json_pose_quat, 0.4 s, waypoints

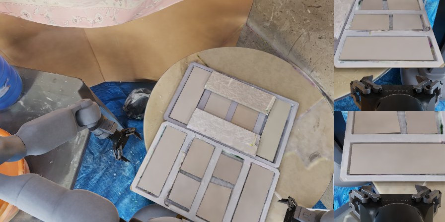R 272 -292 99, 1 34 -94, 100 -1 1, 102. L 274 299 96, 0 -61 -79, -100 0 0, 101. Camera 73 68 1261, 33 15 -93, 42 -91 0
{"right": {"position": [0.272, -0.292, 0.099], "rotation": [0.119, -0.699, -0.694, -0.127], "gripper": 0.102}, "left": {"position": [0.274, 0.299, 0.096], "rotation": [0.227, 0.669, -0.671, 0.226], "gripper": 0.101}}

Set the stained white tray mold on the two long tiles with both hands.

{"right": {"position": [0.270, -0.290, 0.086], "rotation": [0.120, -0.699, -0.694, -0.126]}, "left": {"position": [0.274, 0.295, 0.086], "rotation": [0.228, 0.667, -0.672, 0.227], "gripper": 0.102}}
